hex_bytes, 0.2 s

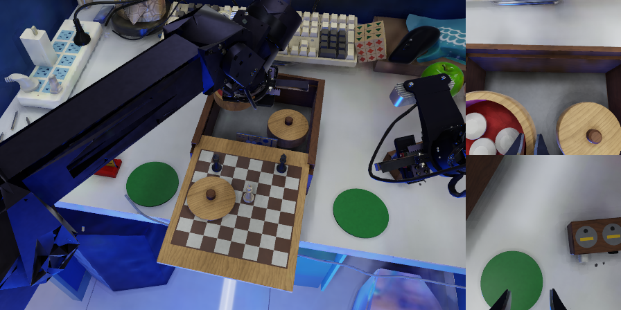R 253 470 328, -14 85 51, 97 0 26, 25. L 36 462 461, 16 79 60, 98 -4 -21, 8. Camera 605, 0 82 58, 100 0 0

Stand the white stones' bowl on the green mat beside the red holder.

800800800800800800B2A7FF80880580A7F4808FFF
